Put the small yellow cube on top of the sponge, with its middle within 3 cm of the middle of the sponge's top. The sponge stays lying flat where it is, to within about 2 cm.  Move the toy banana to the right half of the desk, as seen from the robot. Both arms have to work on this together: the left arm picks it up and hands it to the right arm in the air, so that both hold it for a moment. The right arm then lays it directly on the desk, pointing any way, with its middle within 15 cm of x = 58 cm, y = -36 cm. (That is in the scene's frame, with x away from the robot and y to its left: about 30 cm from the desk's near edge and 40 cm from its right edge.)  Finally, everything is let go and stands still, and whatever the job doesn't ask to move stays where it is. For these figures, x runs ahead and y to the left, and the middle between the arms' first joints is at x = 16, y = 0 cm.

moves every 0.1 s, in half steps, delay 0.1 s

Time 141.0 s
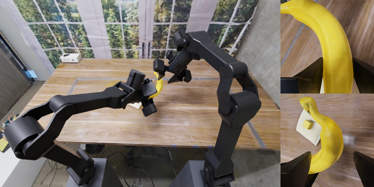C546 R527611375459590516591541503059 L513623365552561559539544419029

R495514503
R493514502
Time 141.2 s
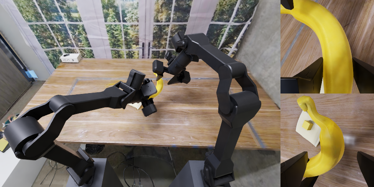C546 R526613376459590516591542503062 L513623365552561559539544419029

R494514500
R494512500
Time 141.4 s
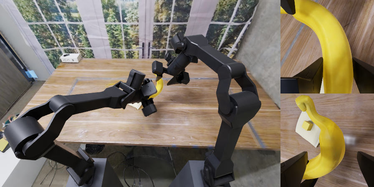C546 R525614376458589516591542503062 L513623365552561559539544419029

R498510501499502502500
R498510501
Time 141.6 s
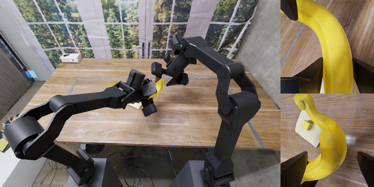C546 R525615376458589516591542503062 L513623365552561559539544419029

R496508501
R496508501
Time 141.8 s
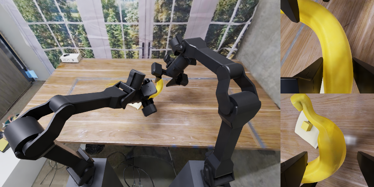C546 R525616376458589517591542502062 L513623365552561559539544419029

R496508501
R498510501
